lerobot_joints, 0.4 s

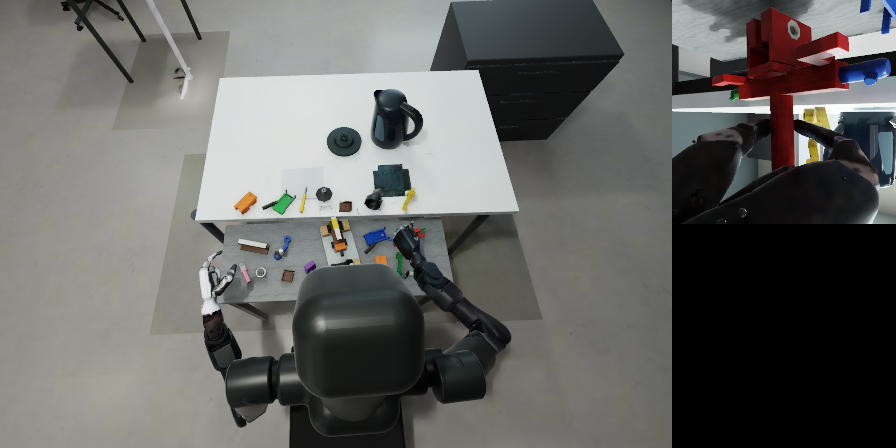R joints -15 -40 37 -9 -116 1 10, 476 -242 21, 81 -43 -40, 47 89 0, 16, tips 0 101 166, -2 142 180, -10 98 117, -31 99 119, -48 100 120. L joints 11 18 29 -18 -10 -6 -10, 331 376 161, 71 -70 1, 64 65 42, 51, tips -8 103 160, -6 176 167, 8 110 110, 33 113 109, 41 114 111. Camera 40 24 1092, 40 1 -92, -2 -100 -2
{"right_j1.pos": -15.4, "right_j2.pos": -39.9, "right_j3.pos": 37.0, "right_j4.pos": -9.1, "right_j5.pos": -116.1, "right_j6.pos": 0.6, "right_j7.pos": 9.7, "right_grip.pos": 18, "right_thumb_x.pos": 0.0, "right_thumb_y.pos": 101.1, "right_thumb_z.pos": 165.7, "right_index_x.pos": -2.2, "right_index_y.pos": 141.8, "right_index_z.pos": 179.8, "right_middle_x.pos": -9.6, "right_middle_y.pos": 97.7, "right_middle_z.pos": 117.0, "right_ring_x.pos": -30.6, "right_ring_y.pos": 98.9, "right_ring_z.pos": 118.9, "right_little_x.pos": -47.8, "right_little_y.pos": 100.4, "right_little_z.pos": 120.4, "left_j1.pos": 11.2, "left_j2.pos": 17.7, "left_j3.pos": 28.7, "left_j4.pos": -17.5, "left_j5.pos": -10.4, "left_j6.pos": -6.4, "left_j7.pos": -9.5, "left_grip.pos": 57, "left_thumb_x.pos": -8.0, "left_thumb_y.pos": 103.3, "left_thumb_z.pos": 159.6, "left_index_x.pos": -6.3, "left_index_y.pos": 176.3, "left_index_z.pos": 167.3, "left_middle_x.pos": 7.8, "left_middle_y.pos": 109.5, "left_middle_z.pos": 109.6, "left_ring_x.pos": 32.7, "left_ring_y.pos": 112.7, "left_ring_z.pos": 109.3, "left_little_x.pos": 41.3, "left_little_y.pos": 114.3, "left_little_z.pos": 110.9}

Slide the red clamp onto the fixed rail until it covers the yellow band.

{"right_j1.pos": -15.5, "right_j2.pos": -39.9, "right_j3.pos": 36.4, "right_j4.pos": -9.3, "right_j5.pos": -116.9, "right_j6.pos": 1.0, "right_j7.pos": 10.0, "right_grip.pos": 0, "right_thumb_x.pos": 0.0, "right_thumb_y.pos": 101.0, "right_thumb_z.pos": 165.8, "right_index_x.pos": -2.2, "right_index_y.pos": 141.9, "right_index_z.pos": 179.8, "right_middle_x.pos": -9.6, "right_middle_y.pos": 97.7, "right_middle_z.pos": 117.0, "right_ring_x.pos": -30.6, "right_ring_y.pos": 98.9, "right_ring_z.pos": 118.9, "right_little_x.pos": -47.8, "right_little_y.pos": 100.4, "right_little_z.pos": 120.4, "left_j1.pos": 11.2, "left_j2.pos": 17.7, "left_j3.pos": 28.7, "left_j4.pos": -17.5, "left_j5.pos": -10.4, "left_j6.pos": -6.4, "left_j7.pos": -9.5, "left_grip.pos": 55, "left_thumb_x.pos": -8.0, "left_thumb_y.pos": 102.6, "left_thumb_z.pos": 159.7, "left_index_x.pos": -6.3, "left_index_y.pos": 176.4, "left_index_z.pos": 167.3, "left_middle_x.pos": 7.8, "left_middle_y.pos": 109.5, "left_middle_z.pos": 109.6, "left_ring_x.pos": 32.7, "left_ring_y.pos": 112.7, "left_ring_z.pos": 109.3, "left_little_x.pos": 41.3, "left_little_y.pos": 114.3, "left_little_z.pos": 110.9}
